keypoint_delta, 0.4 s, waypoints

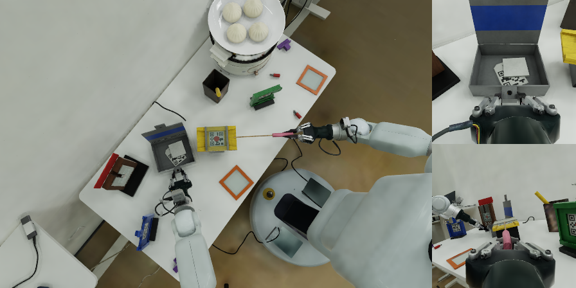R 286 1072 222, -100 3 -5, -4 26 96, 16. L -167 1139 76, -21 70 68, 96 0 30, 30. Camera 1176, 0 99 17, 100 0 0

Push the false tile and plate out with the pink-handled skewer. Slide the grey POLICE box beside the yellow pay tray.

R500500500499504516500496484 L497501498512499505484499496
